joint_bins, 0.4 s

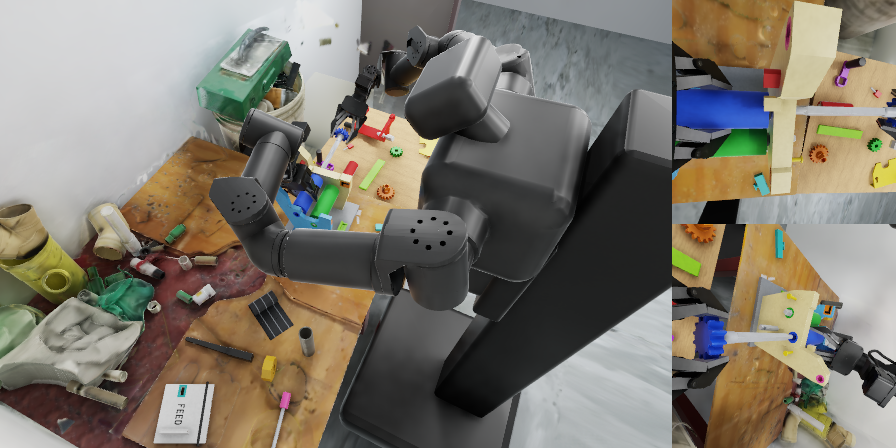R joints 112 -129 -43 -40 -85 -72 67, 409 -328 134, 5 88 -48, 96 8 25, 44. L joints -79 11 -90 -84 53 69 -37, 390 -77 142, -21 -28 -94, -97 -7 24, 44. Camera -1 540 1028, 25 -52 -82, -90 -44 0

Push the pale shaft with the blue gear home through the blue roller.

121 130 134 120 138 129 115 0 128 128 128 128 128 128 128 0
